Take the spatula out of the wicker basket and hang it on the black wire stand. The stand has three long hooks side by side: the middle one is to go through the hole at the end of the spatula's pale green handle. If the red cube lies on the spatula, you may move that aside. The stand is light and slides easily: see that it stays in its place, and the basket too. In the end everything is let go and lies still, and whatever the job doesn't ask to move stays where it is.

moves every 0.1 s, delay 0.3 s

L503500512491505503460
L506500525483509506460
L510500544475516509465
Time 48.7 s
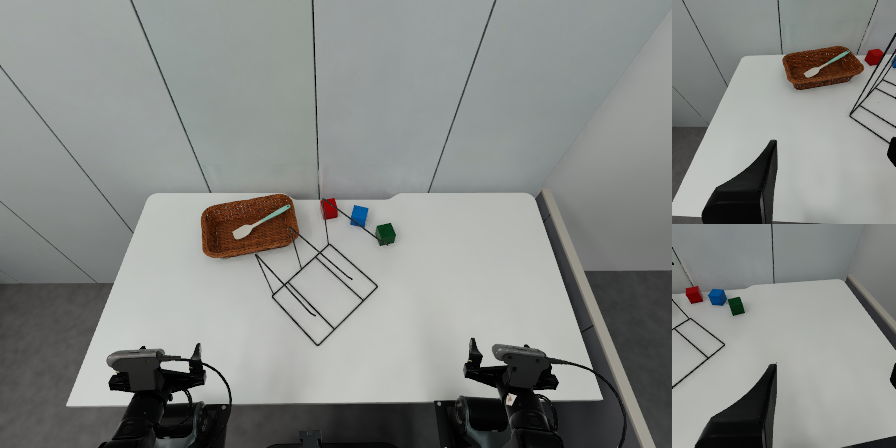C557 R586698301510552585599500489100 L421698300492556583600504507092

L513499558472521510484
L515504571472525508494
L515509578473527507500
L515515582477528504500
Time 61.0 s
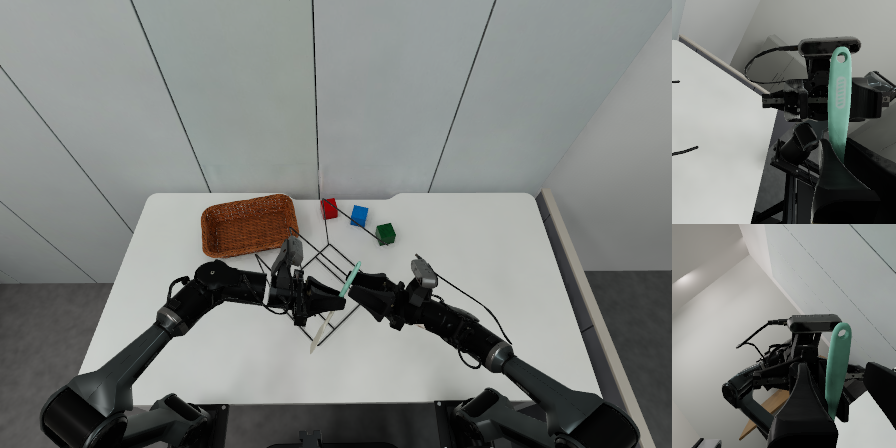C557 R507659318409464523495562578051 L506666314597524495511440421013

hold
hold
R500501500500500499495
R500500500500500499495
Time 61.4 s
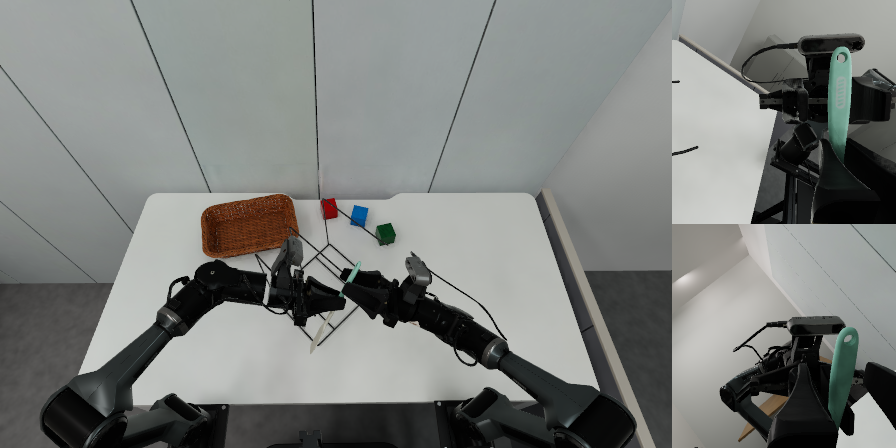C557 R506658318409465523496562578050 L506666314597524495511440421013

R500500500500500500492
R500500499500500500492
R500500499500500500492
R500500499500500500492
R500500500500500500492
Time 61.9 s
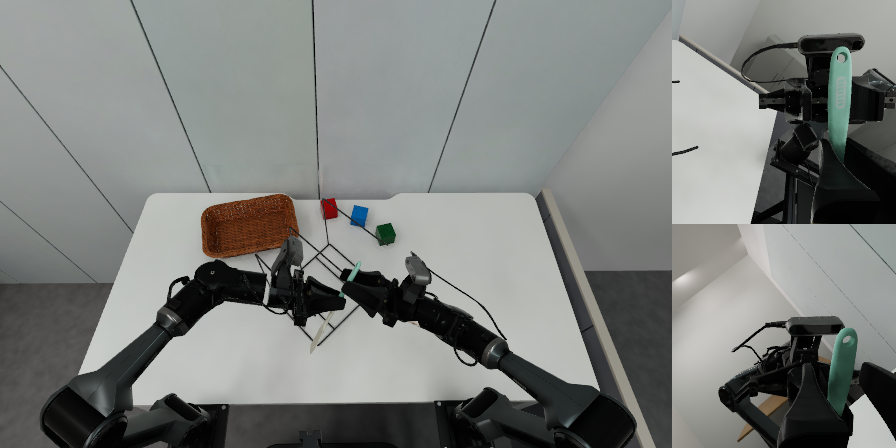C557 R506658319409465524496562578040 L506666314597524495511440421013

R500500500500500500492
R500500500500500500492
R500500500500500500492
R500500500500500500492
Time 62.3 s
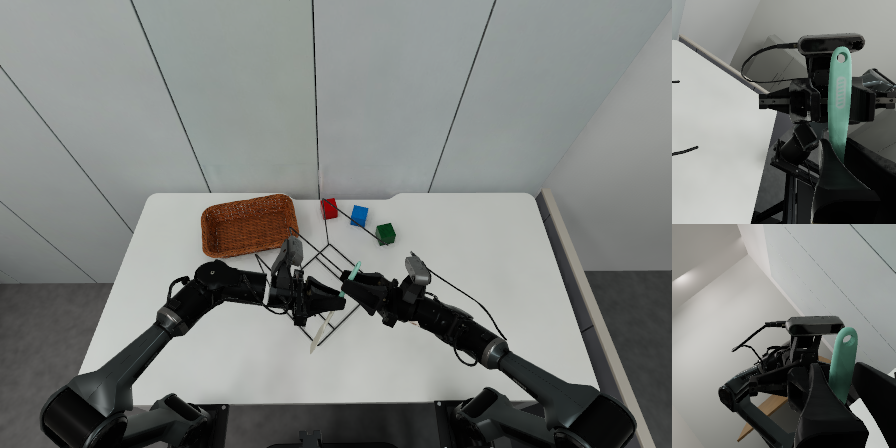C557 R506658319409465523496562578027 L506666314597524495511440421013

R500500500500500500492
R500500500500500500492
R500500500500500500493
R500500500500500500495
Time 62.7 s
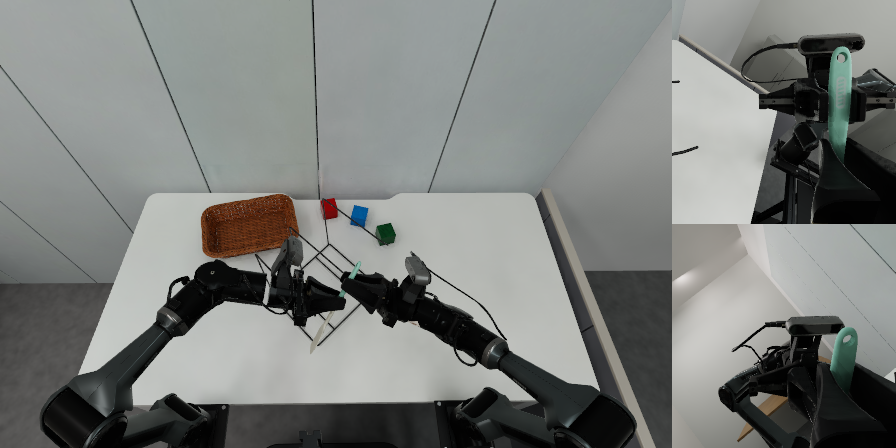C557 R506658319409465523496562578017 L506666314597524495511440421013

R500500500500500500495
R500500500500500500506
hold
hold
